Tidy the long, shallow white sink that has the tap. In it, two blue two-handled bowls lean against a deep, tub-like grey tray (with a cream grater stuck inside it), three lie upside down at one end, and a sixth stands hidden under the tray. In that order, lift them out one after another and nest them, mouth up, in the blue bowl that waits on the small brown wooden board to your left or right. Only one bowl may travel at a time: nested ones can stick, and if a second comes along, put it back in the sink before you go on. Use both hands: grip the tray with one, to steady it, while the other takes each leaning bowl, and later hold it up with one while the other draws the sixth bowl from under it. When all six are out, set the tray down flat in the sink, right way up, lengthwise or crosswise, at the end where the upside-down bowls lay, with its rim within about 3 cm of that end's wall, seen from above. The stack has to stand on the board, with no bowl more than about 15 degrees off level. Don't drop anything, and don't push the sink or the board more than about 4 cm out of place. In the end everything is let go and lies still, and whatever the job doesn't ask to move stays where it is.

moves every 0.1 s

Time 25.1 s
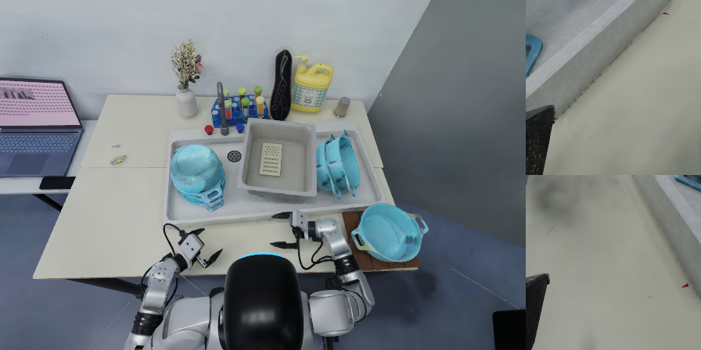C559 R516699316406533508511506599082e570683267 L470702310563543565569507428083e438681234

R503501504502503498460 L505497507501503502462
R506503509504505496460 L510495514502507504462
R512504514507509494462 L516491522503511507476
R515504517509512492481 L519489525503512509495
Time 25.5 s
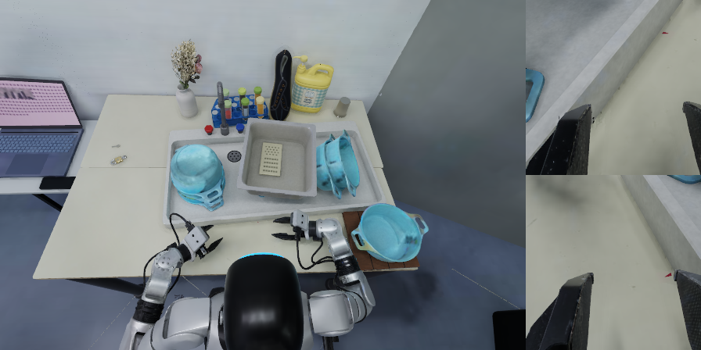C559 R517700319408536514515502599038e570683266 L474699315566542562563513424045e436682240

R515504515509511492492 L517491523502511509500
R515502514509511492500 L517490521501510510500
R517502514510512492500 L518487522501511511500
R516501512509511492500 L516486520501510510500
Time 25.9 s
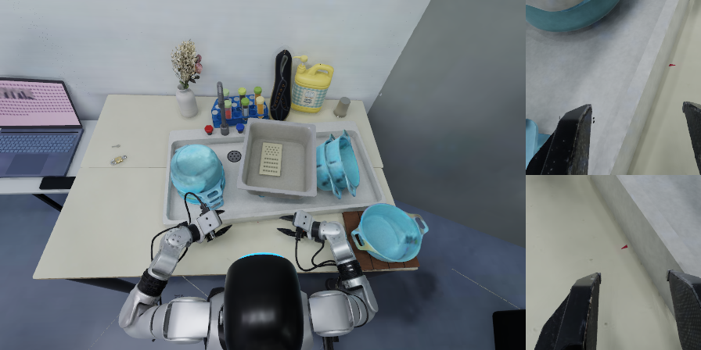C559 R523703324415542532531490595030e571683263 L482692325571548552546524415045e433680259

R519500511510513491500 L518486515500511511500
R521499511510514490500 L520482511501512513500
R517499508508511492500 L514486508501509511500
R519498508508512491500 L515487499501509511500
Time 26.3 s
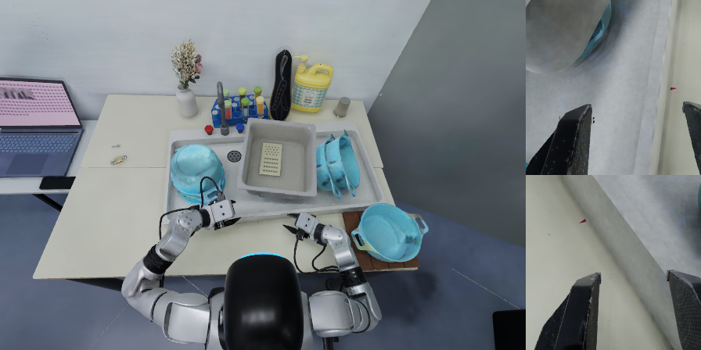C559 R529703327425546548542477588030e572682258 L490686328572556542529530409045e433674274

R523498507509515490500 L518482493502512513500
R518498505507511492500 L514483495503509510500
R519495508508512492500 L516484497502508511500
R523496510509515491500 L520480500502509512500
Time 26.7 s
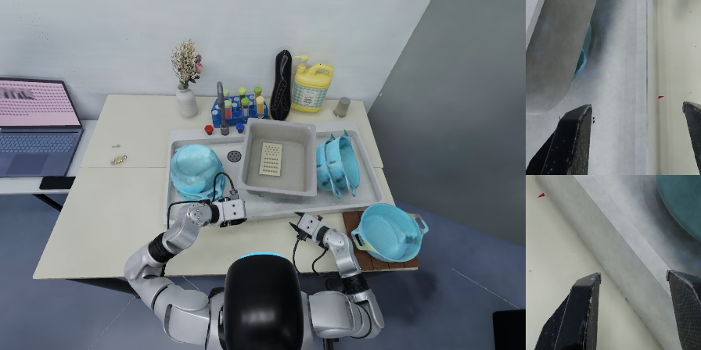C559 R536703329438548562553466578030e573682254 L497679326569564534512536408045e435667283

R519497506507512493500 L516481502503507509500
R520495508507513492500 L513487508501504509500
R524494510507515491500 L516483516502503510500
R528493511508518490500 L522477526505503512500
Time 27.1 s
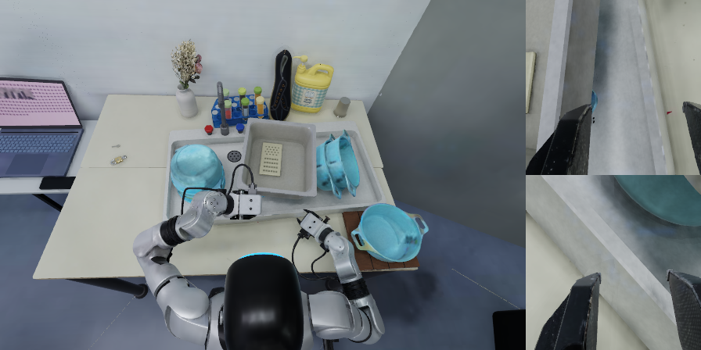C559 R543702332454547575561455565030e572682252 L505673327564571528497540408045e442657293

R529493511508519491500 L522483530504502512500
R522494508506514493500 L515489526503500509500
R524492507505516493500 L511496522503499506500
R527489507505518492500 L510500518503498503500
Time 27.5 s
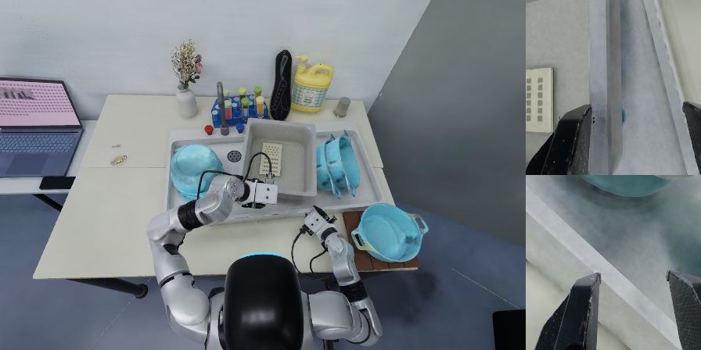C559 R551700335474545585568446549030e571684251 L511672333557578526489539408045e450650300

R531485505506522493500 L508497514504498501500
R532482503506523493500 L503492511505498500500
R532480500505524495500 L499489509505498499500
R532478498504524495500 L500489508504499499500
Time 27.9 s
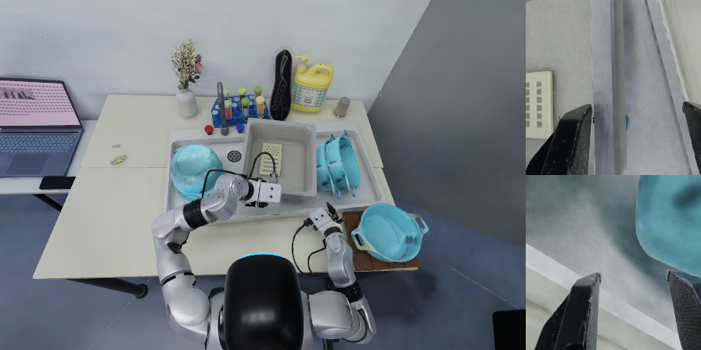C559 R561695337500541591575440527030e569685252 L512674334556579527489539409045e452651300

R531478495503524497500 L500489508504499499500
R529479493502523497500 L500489508504498499500
R520486494501517498500 L500491505503499499500
R518490496501514498500 L500494503
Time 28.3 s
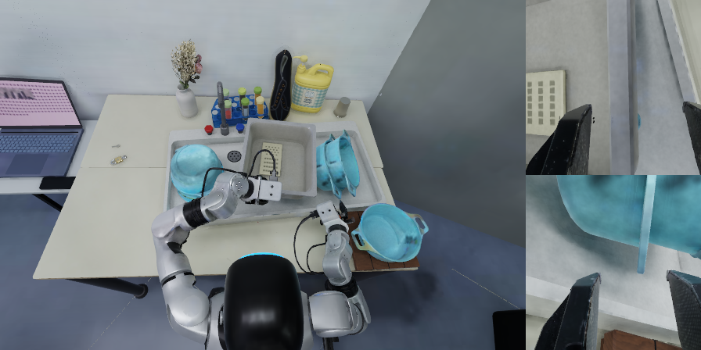C559 R569689336522539590578438508030e567687258 L512672336556578529490542410045e452650301

R518491498501513499500 L500496502
R517490499501512499500 L500498501
R515492498501510498500
R512494498501508498500
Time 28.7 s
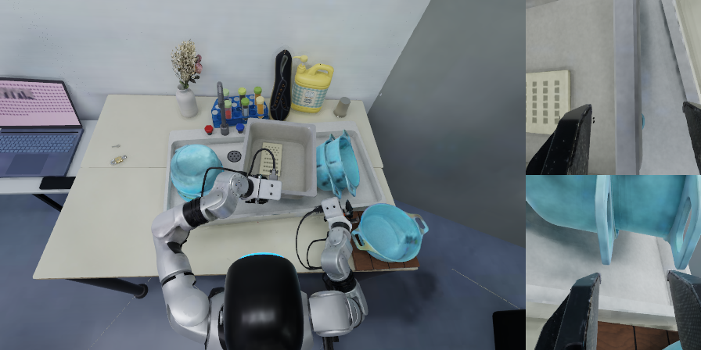C559 R573686336532538587578438499030e567687262 L512671336556577530490542410045e452650301

R510495500501506498500
R509497503501505499500
R510499504500505499500
R510499505500505498500
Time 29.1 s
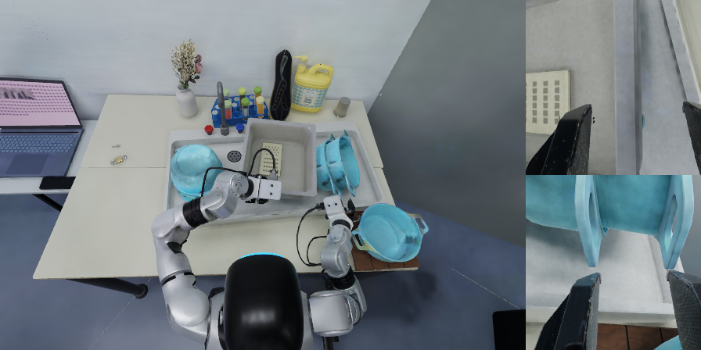C559 R575686337536538585578438494030e566687264 L512671336556577530490542410045e452650301

R509498503501504498500e494503505
R507498501501503498500e494504502
R504497500
R503497500
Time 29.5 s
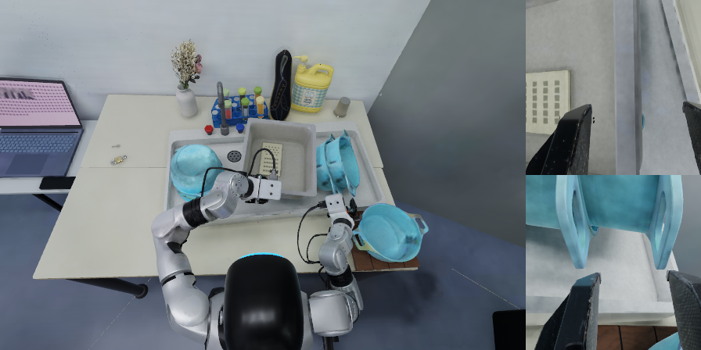C559 R577686338539537584578438492030e565687265 L512671336556577530490542410045e452650301

R501498500
hold
hold
hold
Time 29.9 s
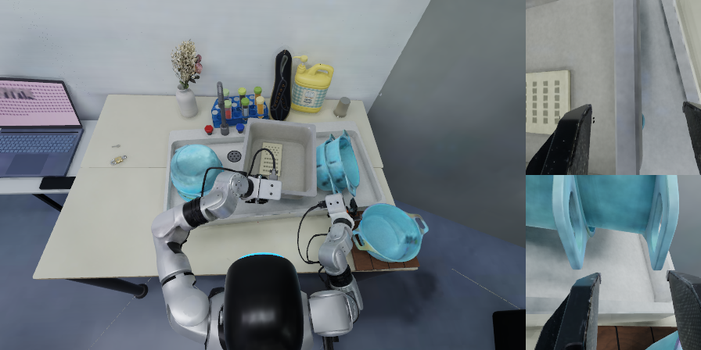C559 R577685338540537584577437491030e565687265 L512671336556577530490542410045e452650301

hold
hold
R501497501 L507503502
R502495501499501500500 L514506504
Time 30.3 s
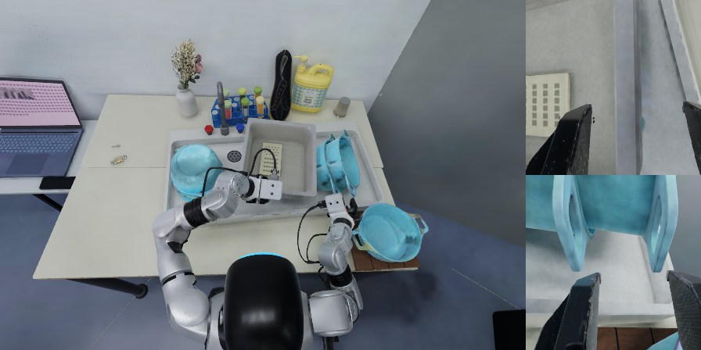C559 R577685338539537584577437491030e565687265 L513671336556577530490542410045e453650301

R505491502497502500500 L521515508
R506490502496503500500 L522521510501498501500
R505494501497503500500 L516517509
R507503506497502501500 L511518508
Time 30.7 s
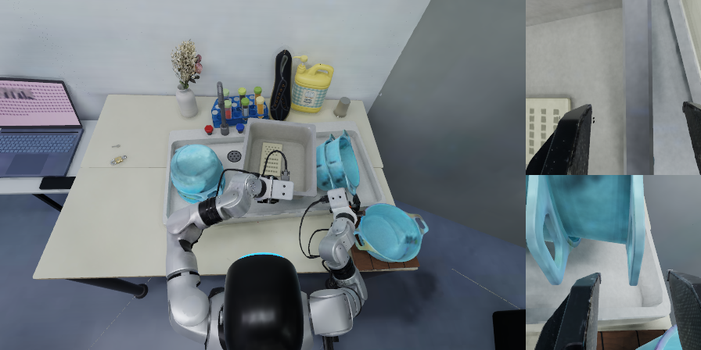C559 R579682339542538582576436491030e567684271 L521676339556577531491543410045e460652303

R509506511 L510518508
R509505513 L509517506
R507505512e492504505 L506512505
R506504511e491504505 L505509503
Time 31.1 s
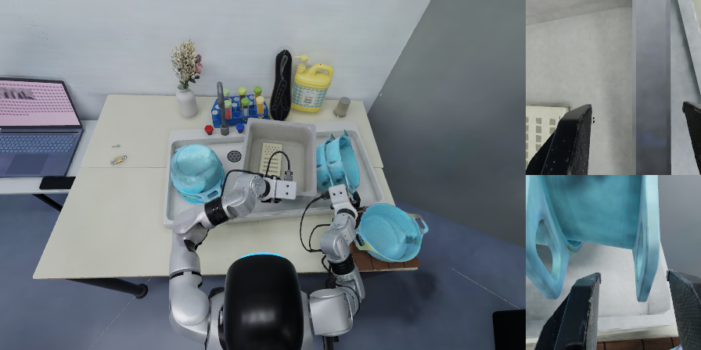C559 R581684343541541582577437493030e566684272 L523680342555577532492543410045e463654303

R508501510 L505508501
R508500508 L504508500
R506501507 L503507500
R505500507 L503506500
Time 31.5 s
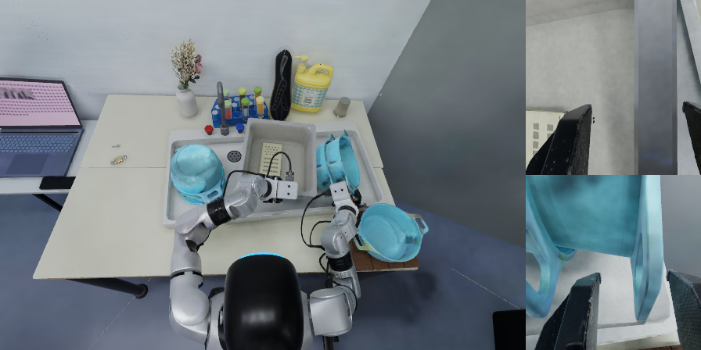C559 R583685346542540581576436492030e564685273 L524682342555577532492543410045e464655303

R504500507 L504506500
R503501507 L504507500
R502500504 L503506499
R501499502 L501504499
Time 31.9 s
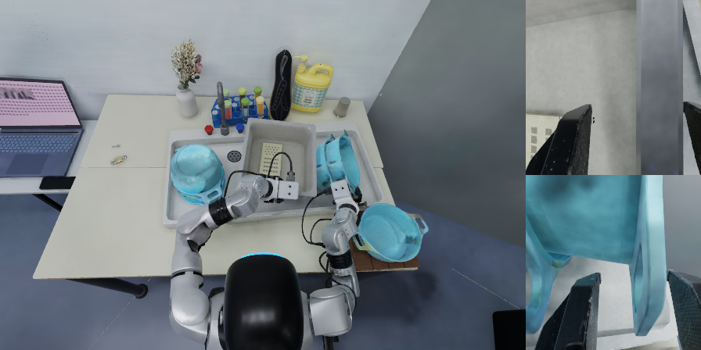C559 R584686347542540581576436492030e564685274 L525683343555577532492543410045e465656303

R500498501 L501503498
R500498501 L501503498
L501503498
L501502499
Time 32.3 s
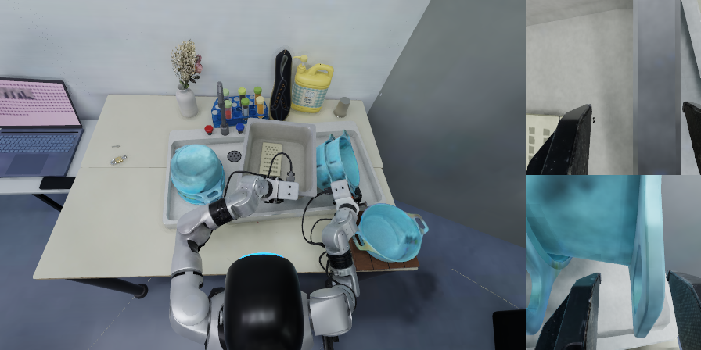C559 R584686348542540581576436492030e564685274 L525684343555577532492543410045e465656303

L501501499
hold
hold
R500499500500500500470 L501500499499500500460
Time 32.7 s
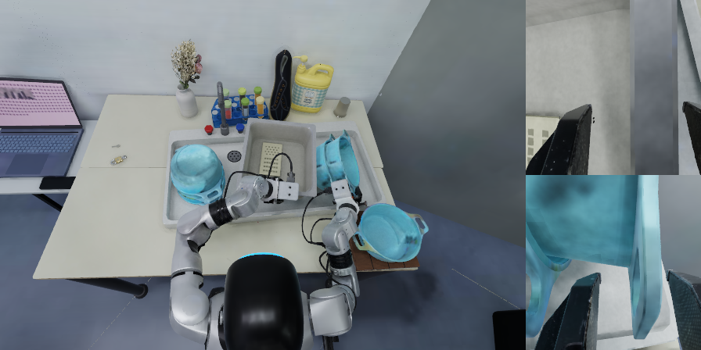C559 R584686348542540582577436492023e564685274 L525684343555577532491543410038e465656303

R500500500500500500470 L501500500500500500460
R500500500500500500484 L500500500500500500470
L499501499499500500485
L499501499499500500485
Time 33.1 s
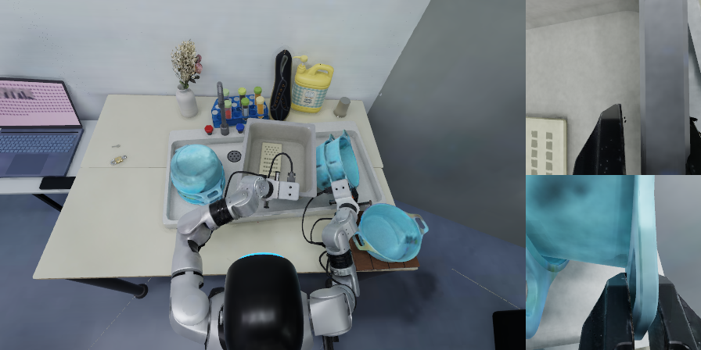C559 R584685348542539582577436491005e564685274 L526684343556577532492544411015e465656303

L499501499499500500485
hold
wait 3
R502497500
R503494500
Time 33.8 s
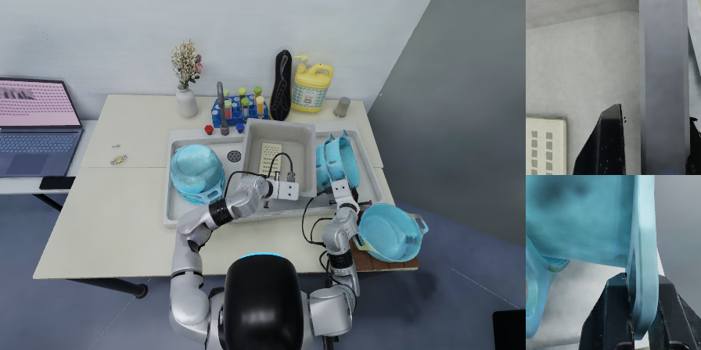C559 R584685348542540582577436492005e565684274 L526684343556577532492544410015e465656303

R508485499
R514476498
R521461497501501494496
R525450498502501490496
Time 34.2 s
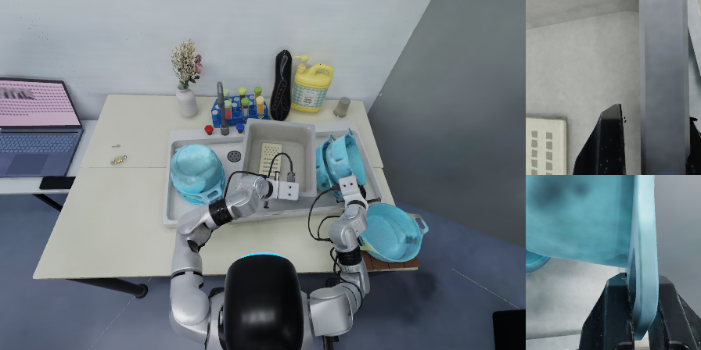C559 R589678347543541581575435494005e570679276 L525684343556577532492544410015e465656303

R522443498501501483496
R517443499499501480496
R512456499499501483496
R510469499500502487496
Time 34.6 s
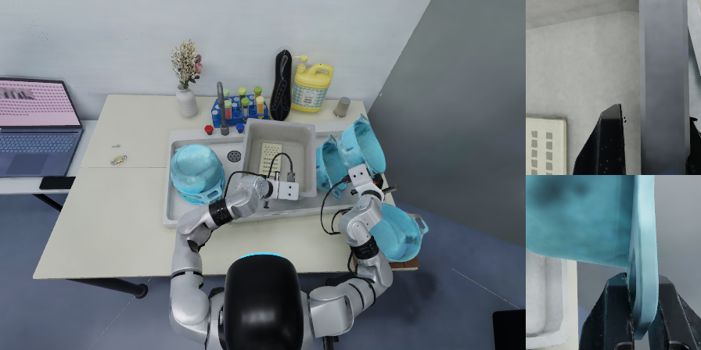C559 R594661347548534581561421496005e577667278 L525684343556577532492544410015e465656303

R507484498501502493496e501496502
R507487498503503495496e499500502
R507487499504503497496
R507488499504503497496
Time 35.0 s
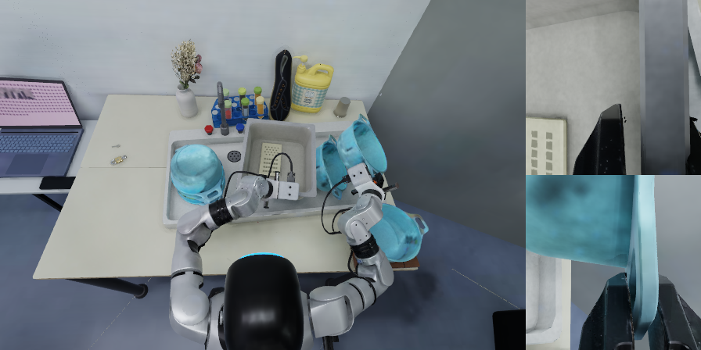C559 R594661347549534580559420498005e577667278 L525684343556577532492544410015e465656303

R507489499504502497496
R507488498504502497496
R506490498503502498496
R504494499
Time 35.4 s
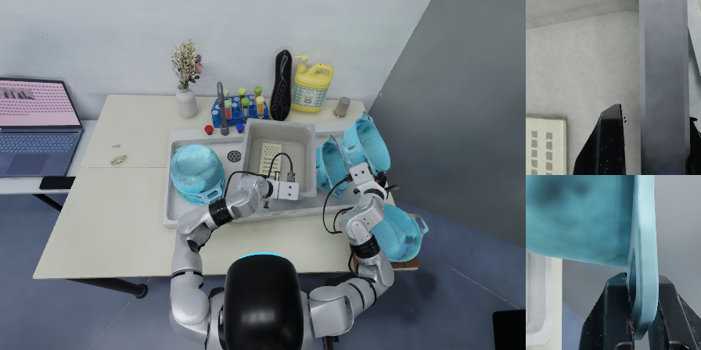C559 R595658347550531580558419495005e578666278 L525684343556577532492544410015e465656303

R502497500
R501498500
hold
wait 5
R505500496500498498496
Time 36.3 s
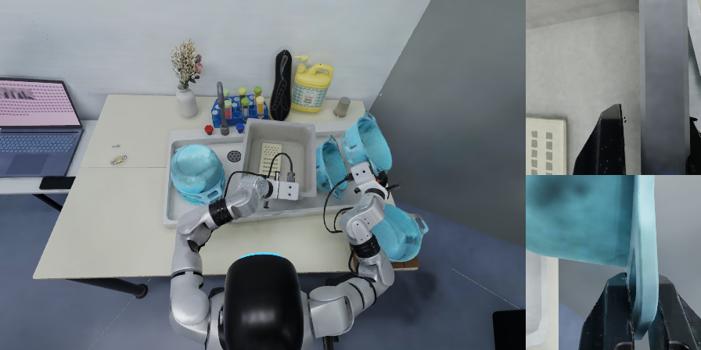C559 R596658347551530580557418494005e578666277 L525684343556577532492544410015e465656303

R510500492501497496496
R519498482501494493496
R522494477503491492496
R515492483503493494496
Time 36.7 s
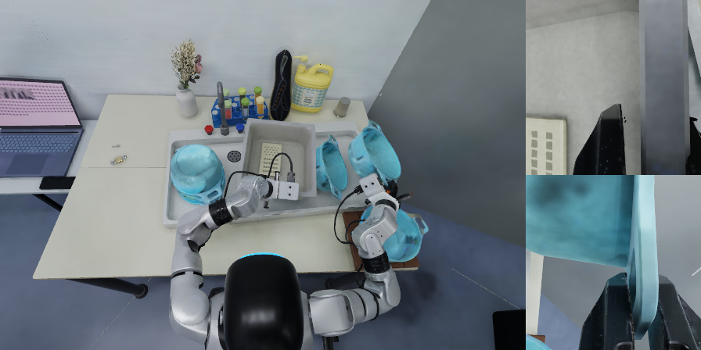C559 R603660340550528582551414499005e580670266 L525684343556577532492544410015e465656303

R513486481505493494496
R515489475504492492496
R514496475501494493496
R512491474503494492496
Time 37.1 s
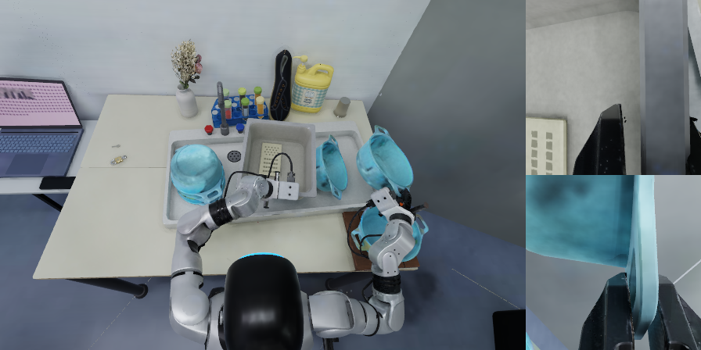C559 R609658332546522586543410500005e580672255 L525684343556577532492544410015e465656303

R512491470503494491496
R510497472502494493496
R509494471503494492496
R510496467502495491496
